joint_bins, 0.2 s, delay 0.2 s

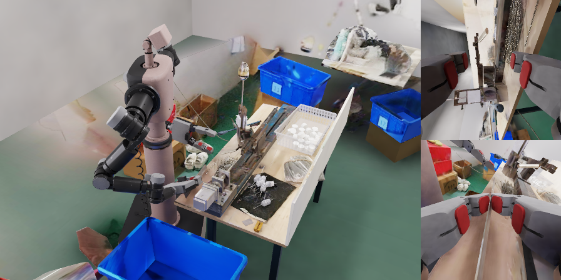R joints -132 84 -97 122 68 -59 67, 227 -111 48, 32 86 -41, 92 -17 36, 7. L joints -25 -94 140 -95 -13 -46 143, 290 142 113, 94 -31 -14, -13 6 -99, 106. Camera 457 -1623 1346, -8 82 -56, 99 10 0

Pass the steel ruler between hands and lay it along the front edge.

128 127 132 123 135 128 121 15 128 128 128 128 128 128 128 255
